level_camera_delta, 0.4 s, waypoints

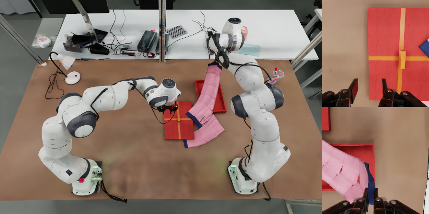R 406 989 873, -1 100 5, -5 -5 100, 12. L 42 1094 506, 0 100 -1, 100 0 2, 45. Camera 1271, 0 89 45, 100 0 0

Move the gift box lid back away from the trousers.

R500500500500500500488 L591513508501502500505
